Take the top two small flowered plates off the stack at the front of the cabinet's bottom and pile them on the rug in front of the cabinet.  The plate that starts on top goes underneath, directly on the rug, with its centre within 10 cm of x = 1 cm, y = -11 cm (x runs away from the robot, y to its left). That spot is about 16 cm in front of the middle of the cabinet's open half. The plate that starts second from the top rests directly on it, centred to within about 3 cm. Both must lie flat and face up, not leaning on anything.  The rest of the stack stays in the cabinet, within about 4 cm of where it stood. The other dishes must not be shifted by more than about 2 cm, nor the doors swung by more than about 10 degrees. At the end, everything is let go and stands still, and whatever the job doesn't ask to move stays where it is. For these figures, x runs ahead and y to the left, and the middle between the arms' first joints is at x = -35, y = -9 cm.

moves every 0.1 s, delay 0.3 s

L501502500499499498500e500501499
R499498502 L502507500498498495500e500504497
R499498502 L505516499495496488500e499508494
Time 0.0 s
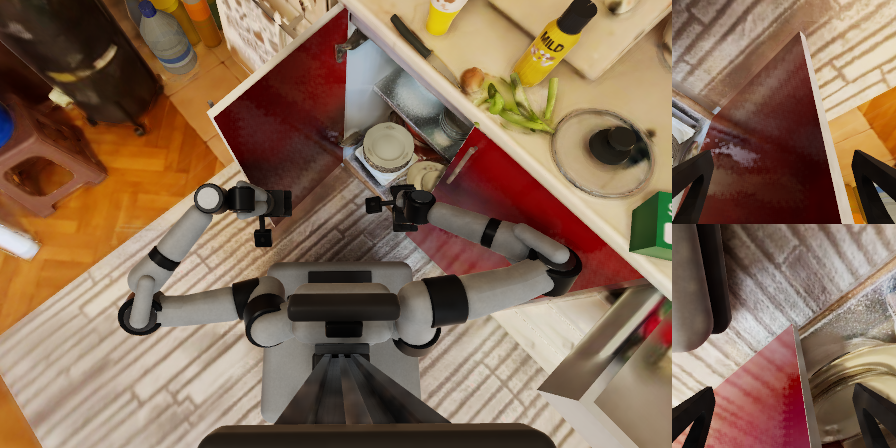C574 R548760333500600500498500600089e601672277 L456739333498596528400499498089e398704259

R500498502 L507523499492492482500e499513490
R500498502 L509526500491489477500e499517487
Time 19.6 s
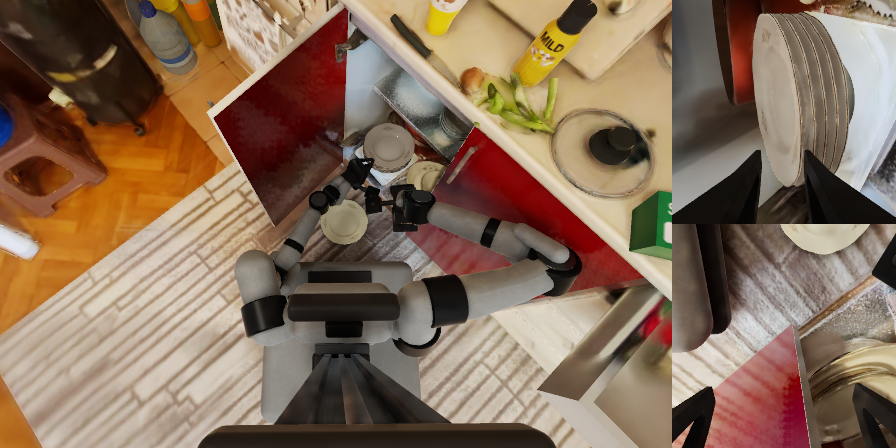C574 R548760333500600500498500600089e601672278 L532788391567532567477595477027e456760284

L498505500
L498503500
L499503500
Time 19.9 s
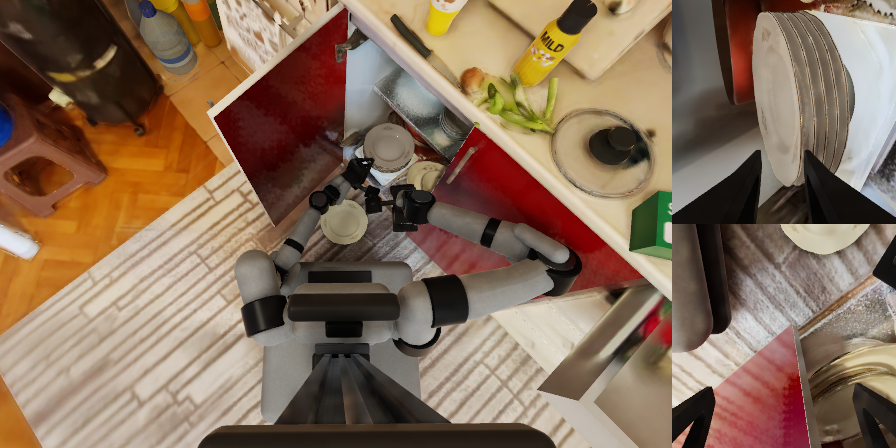C574 R548760333500600500498500600089e601672278 L532788391567532567477595477027e456760284

hold
hold
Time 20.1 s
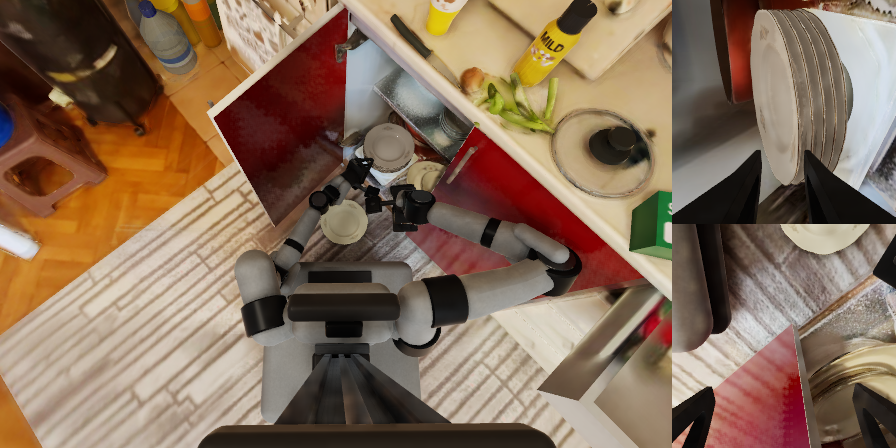C574 R548760333500600500498500600089e601672278 L532788392566533567477595477027e456760284

hold
hold
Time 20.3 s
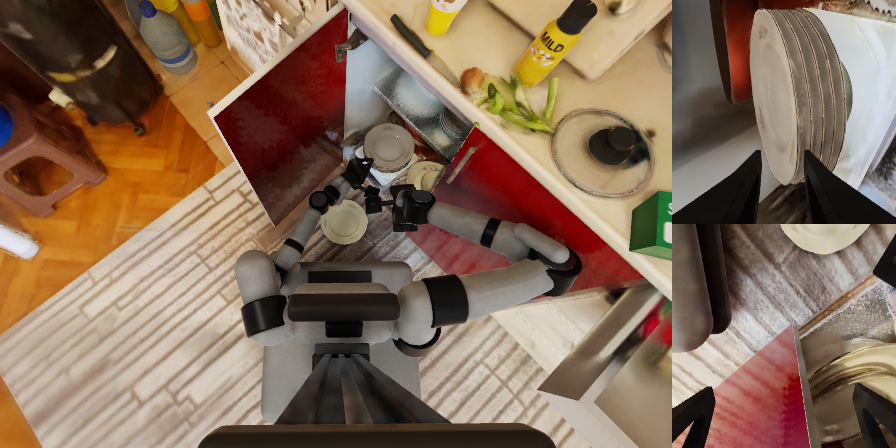C574 R548760333500600500498500600089e601672278 L532789392566533567477594477027e456760284

L503500504
L506501507
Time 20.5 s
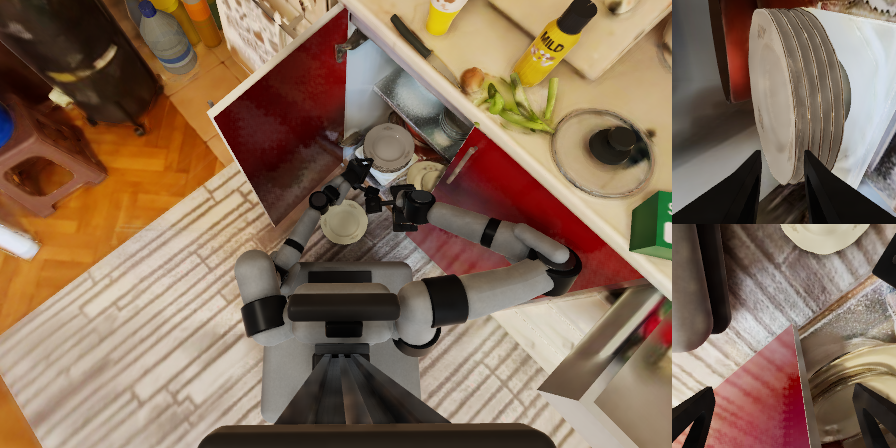C574 R548760333500600500498500600089e601672278 L532789392566533567477594477027e456760285

L509498509
L509494510
L508494509
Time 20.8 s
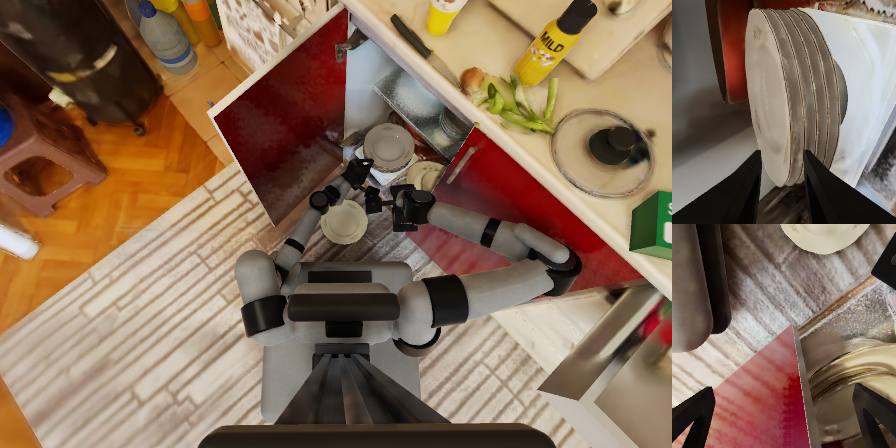C574 R548760333500600500498500600089e601672278 L532790392566534567476594475027e457759285

L507495508
L505495507
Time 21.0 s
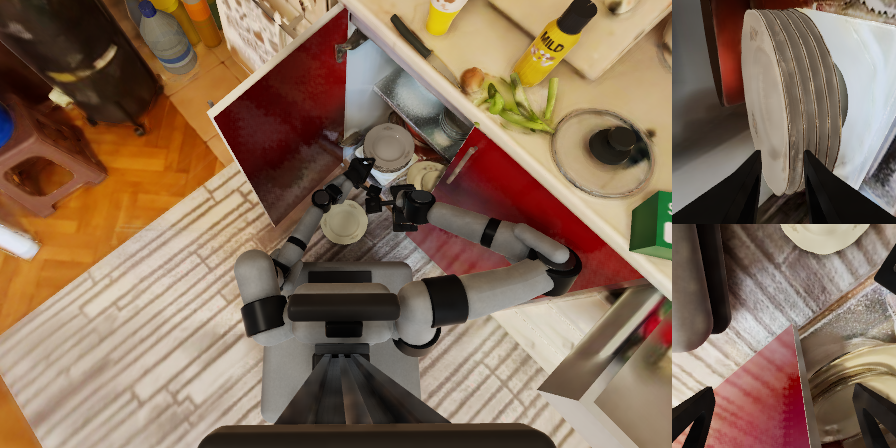C574 R548760333500600500498500600089e601672278 L534791393566535567476594475027e458759287

L504496506
L503496506
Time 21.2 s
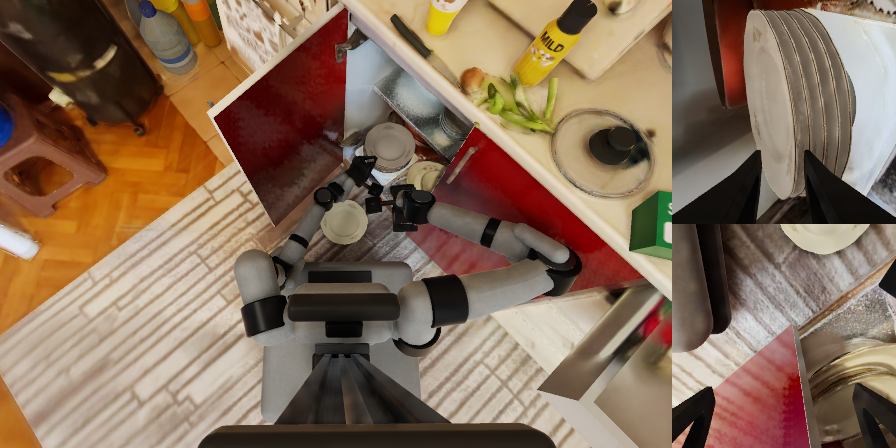C574 R548760333500600500498500600089e601672278 L535790395566534567476594475027e460758288

L504496506
L503495506
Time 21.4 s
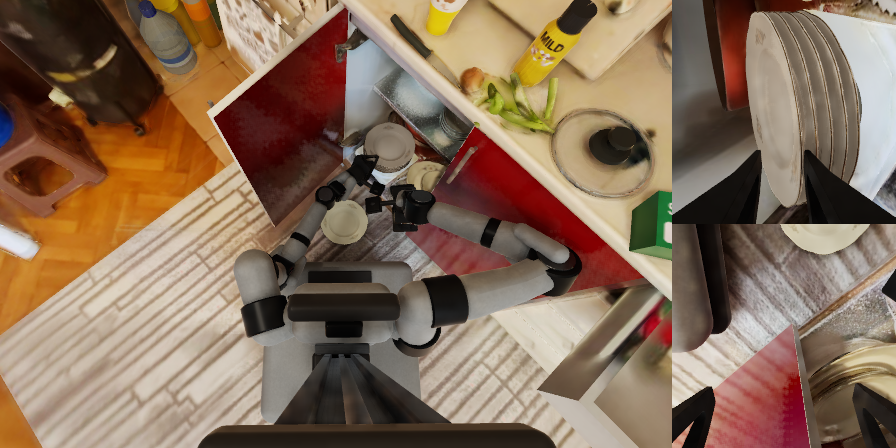C574 R548760333500600500498500600089e601672278 L537790396566534567476594475027e461757290

L503494507
L502494506
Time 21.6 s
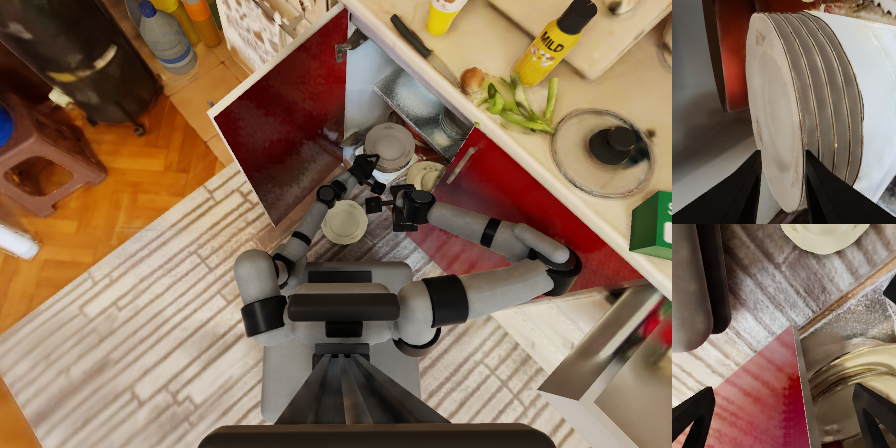C574 R548760333500600500498500600089e601672278 L538790396566535567476594475027e462757290

L500493505
L499493504
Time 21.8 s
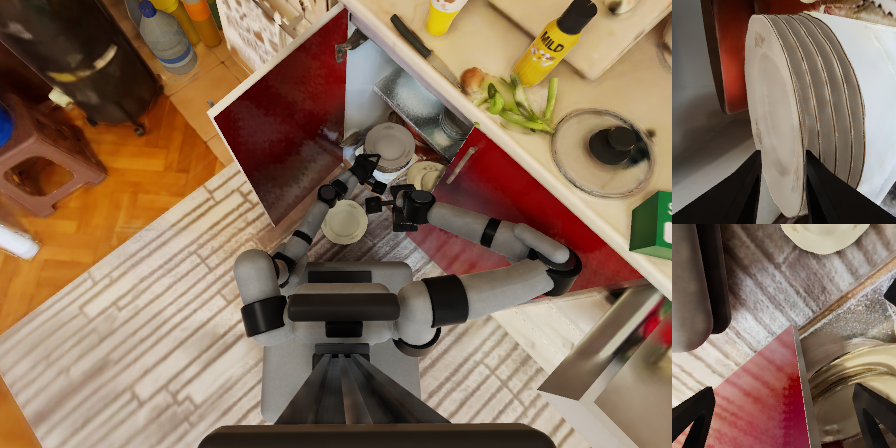C574 R548760333500600500498500600089e601672278 L538791397566535566476594475027e462756291

L499493504
L499494504
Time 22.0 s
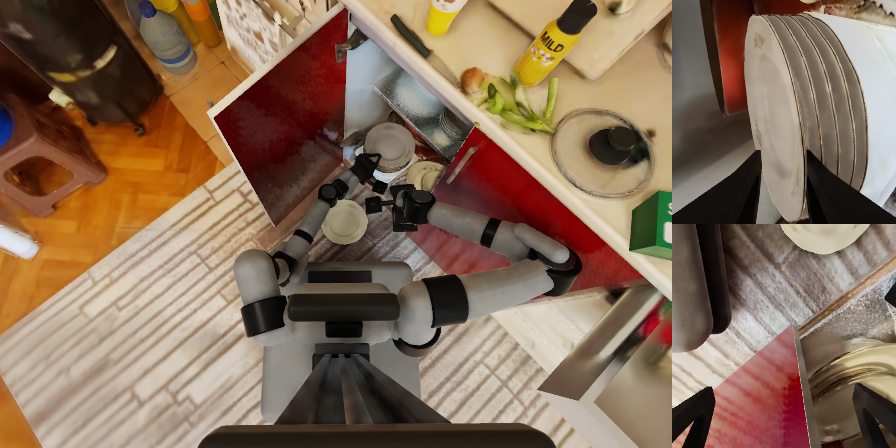C574 R548760333500600500498500600089e601672278 L539791397566535566475594475027e463756292

L499494504
L500494503
L501496502
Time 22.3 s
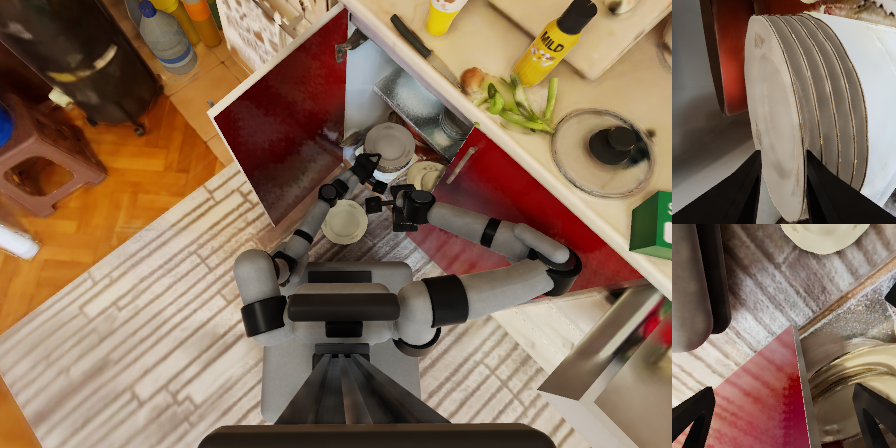C574 R548760333500600500498500600089e601672278 L539791397566535566476594475027e463756292

hold
L500498500
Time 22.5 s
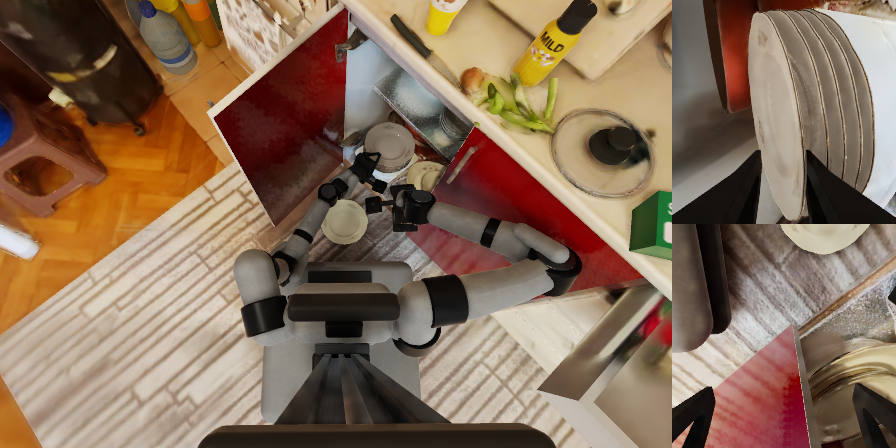C574 R548760333500600500498500600089e601672278 L538790398566534567476594476027e463756292

hold
hold
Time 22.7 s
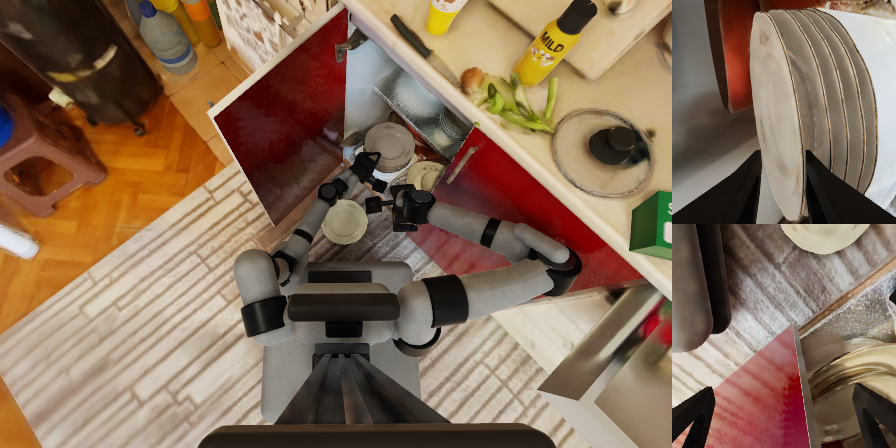C574 R548760333500600500498500600089e601672278 L538789398566534567476594476027e463756292

L500502499
L500502499
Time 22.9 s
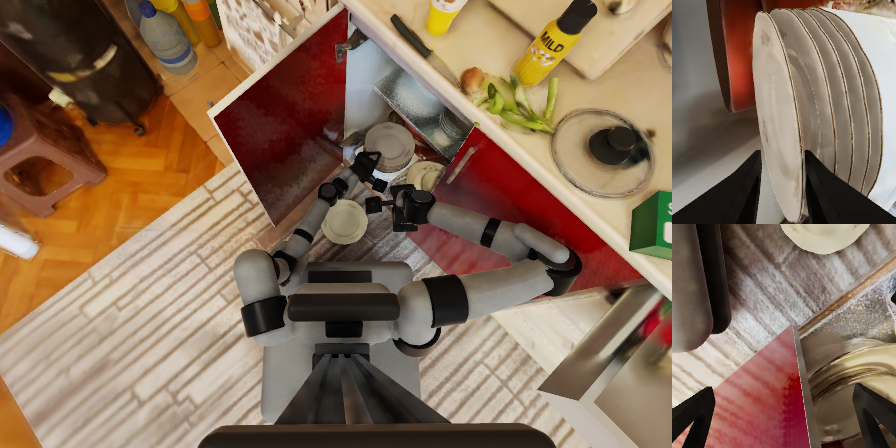C574 R548760333500600500498500600089e601672278 L539789398566534567477594476027e463756292

hold
L500501499500500500472
L500501500500500500473
L500501500500500500487
hold
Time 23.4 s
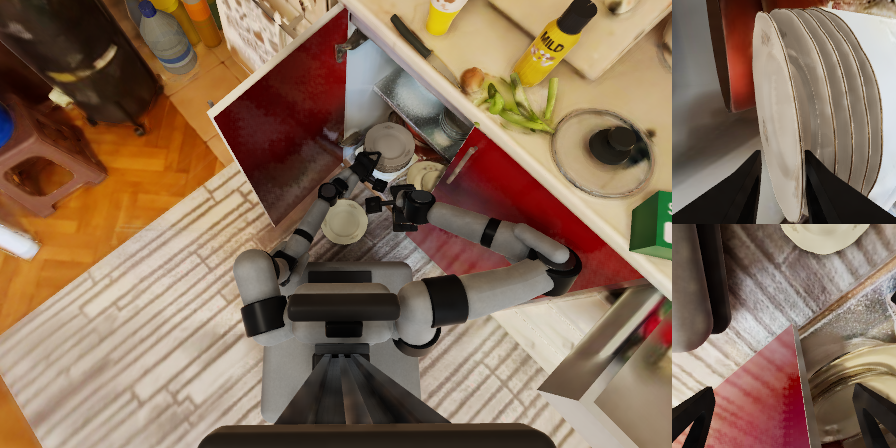C574 R548760333500600500498500600089e601672278 L538789398566534567476594476020e463756292

L501497501
L501496501
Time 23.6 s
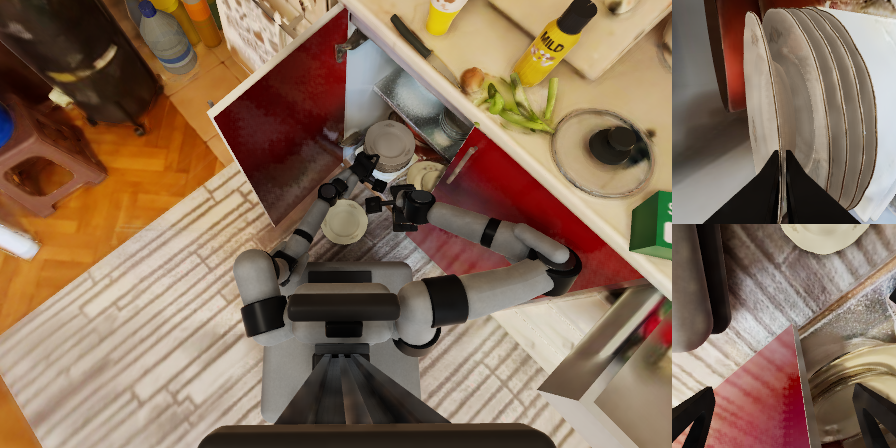C574 R548760333500600500498500600089e601672278 L538790398566534567476594476004e463756292

L500487500
L499477499
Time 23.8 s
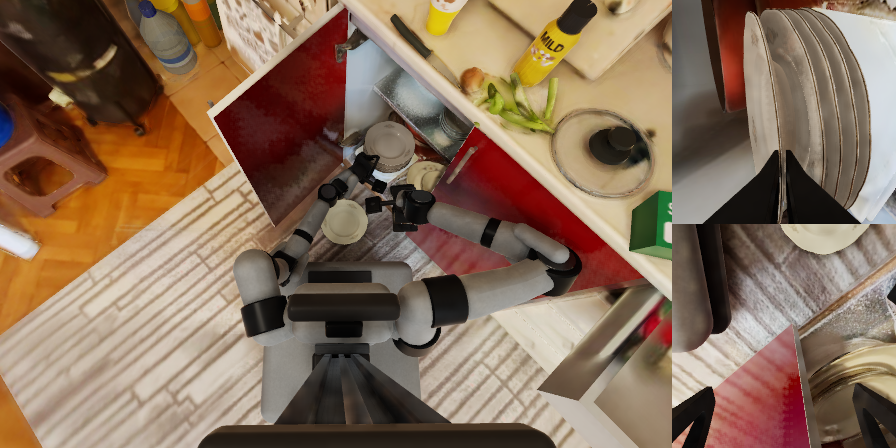C574 R548760333500600500498500600089e601672278 L538791398566534567476594475004e463756292

L490478489
L483486477499502500496
L484497476498502501496
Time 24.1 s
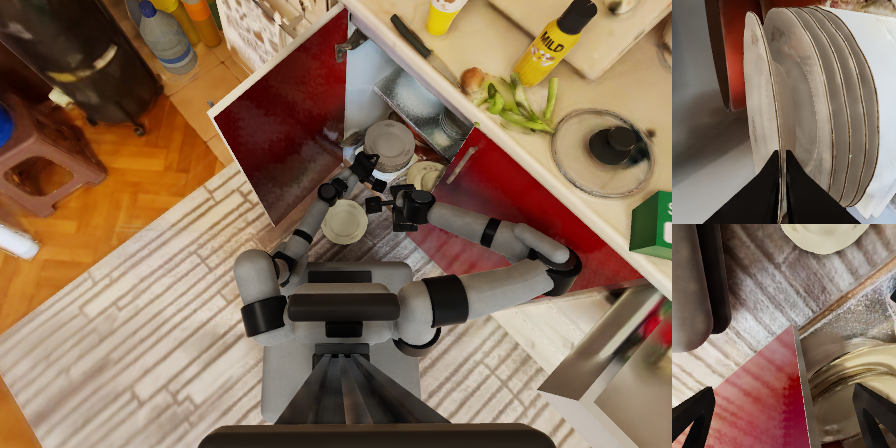C574 R548760333500600500498500600089e601672278 L538787398566534567476594476004e462757291

L482507473497502502496
L481504470498503501496
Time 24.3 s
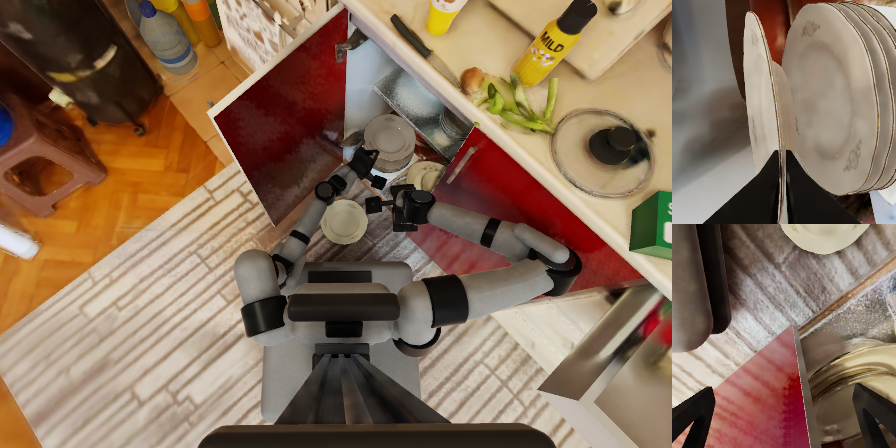C574 R548760333500600500498500600089e601672278 L536780396566531568477595478004e459758288

L478503468499504501496
L484505477499503501496
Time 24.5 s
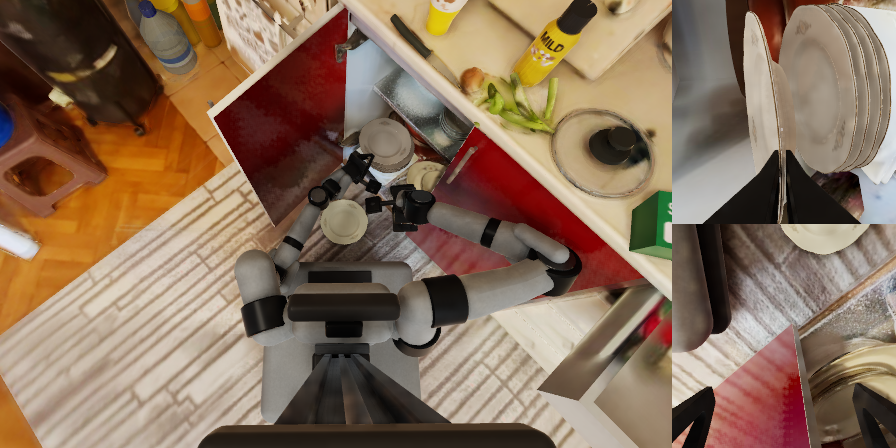C574 R548760333500600500498500600089e601672278 L532780392566533567476594477004e454760284

L482506478498503501496
L480503473498504501496
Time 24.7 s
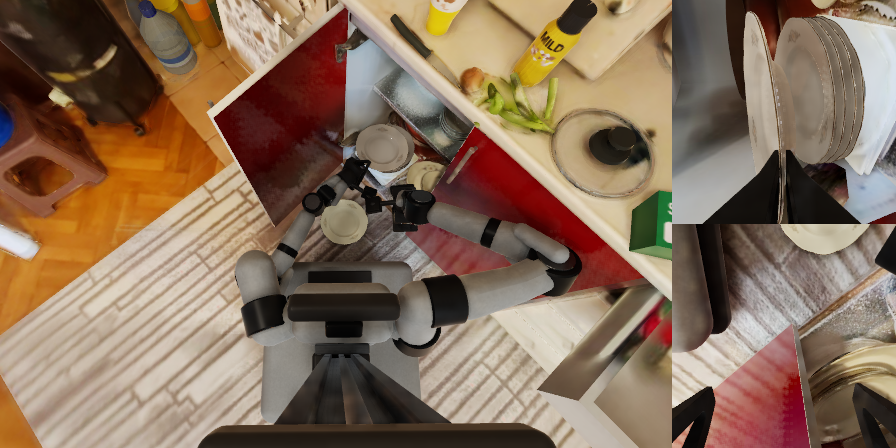C574 R548760333500600500498500600089e601672278 L528780386568533566476594477004e450761279

L476504470499504502496
L483508478498503502496
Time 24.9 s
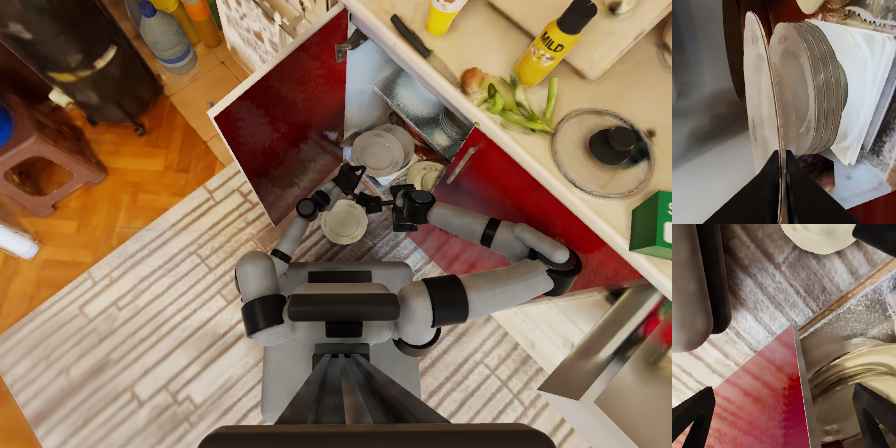C574 R548760333500600500498500600089e601672278 L525781381569534565475594477004e446761275

L484509476497504502496
L482506472498505502496
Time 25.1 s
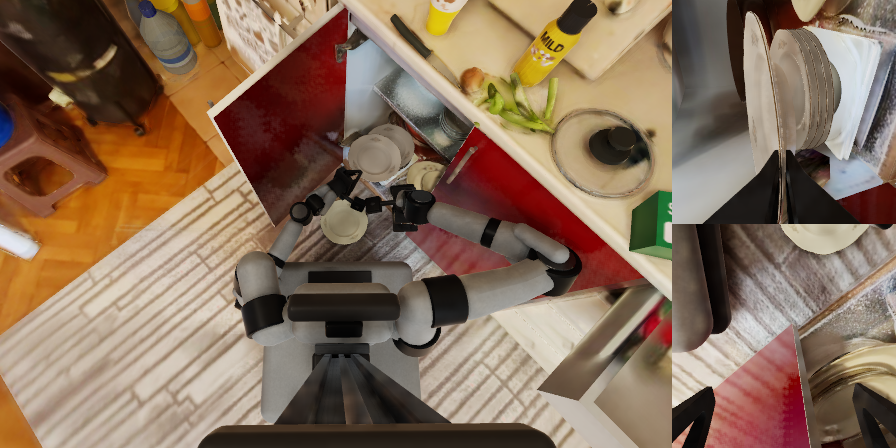C574 R548760333500600500498500600089e601672278 L521779377570533563475594478004e441761271

L476507470498505503496
L483509477498504502496
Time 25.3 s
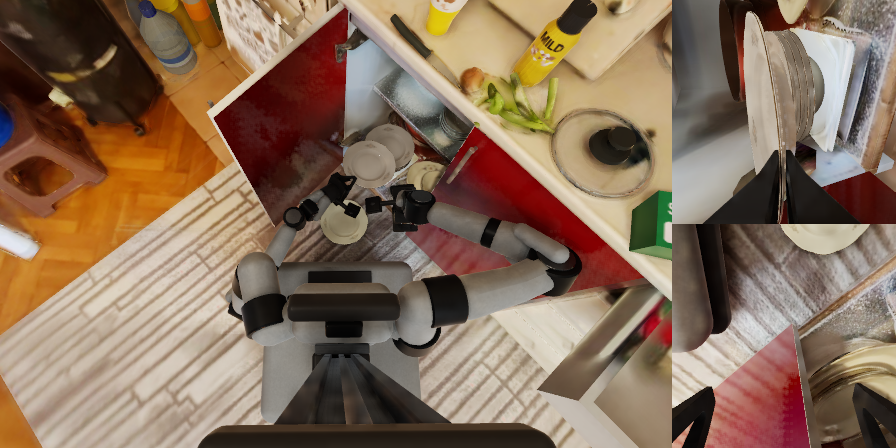C574 R548760333500600500498500600089e601672278 L517781372571535561474594477004e437760267

L486511477498505503496
L484512474497507503496
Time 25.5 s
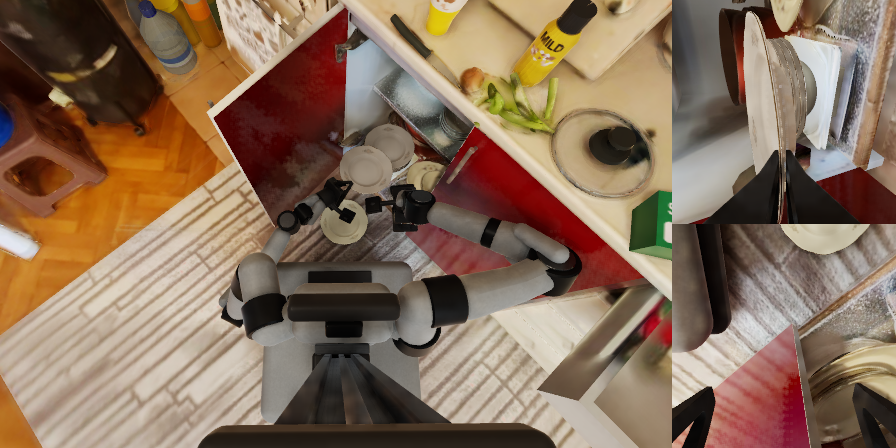C574 R548760333500600500498500600089e601672278 L513781367572536559472593477004e433759264

L479514472497507504496
L485512480498505503496
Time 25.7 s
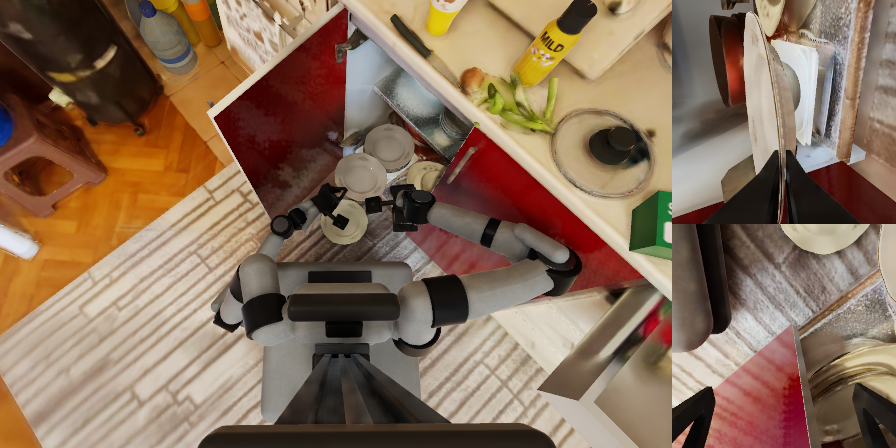C574 R548760333500600500498500600089e601672278 L509784363573539557469592476004e429757261

L489516481497505503496
L488521479496507504496
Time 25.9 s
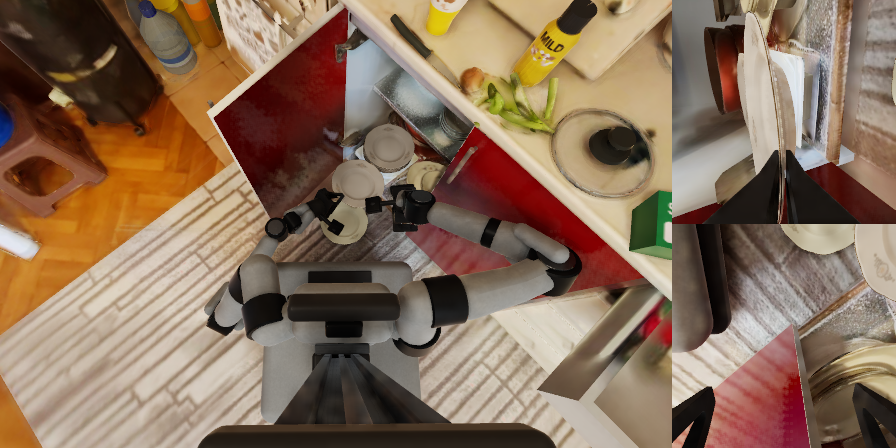C574 R548760333500600500498500600089e601672278 L506786358574542553466591476004e425755259

L482528478496507506496
L486522485497505504496
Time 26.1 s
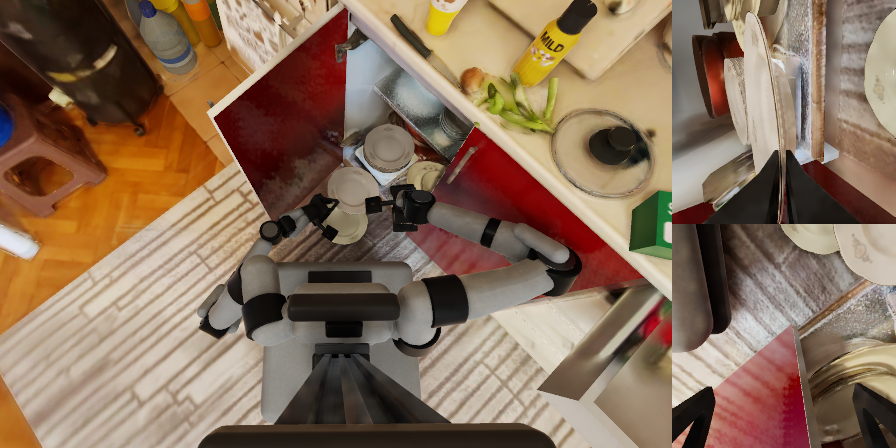C574 R548760333500600500498500600089e601672278 L503789354574544550463590476004e422753257

L490525490498504503496
L494528490498505503496
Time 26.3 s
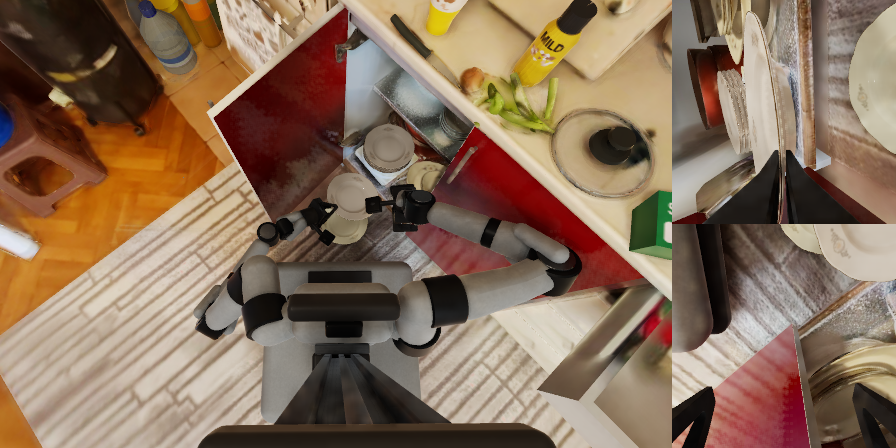C574 R548760333500600500498500600089e601672278 L501792350576547545459588476004e420752257

L495528491498504503496
L497522492498504502496
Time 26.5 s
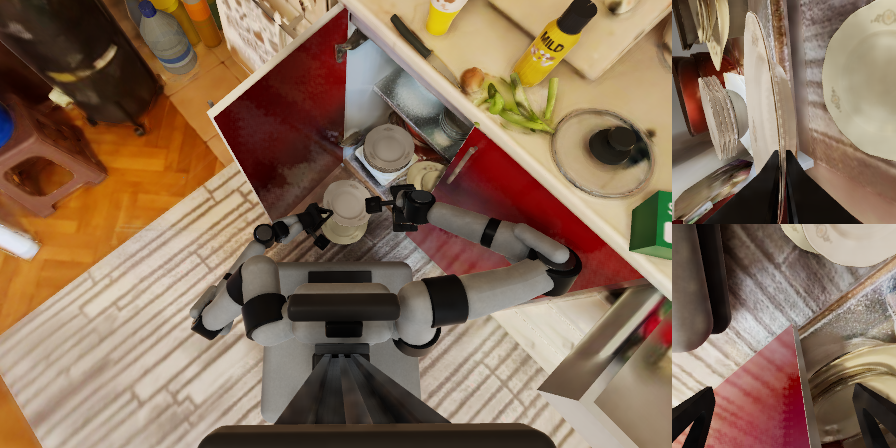C574 R548760333500600500498500600089e601672278 L498798348575550542456586476004e419751257

L500512495499503500496
L501510497
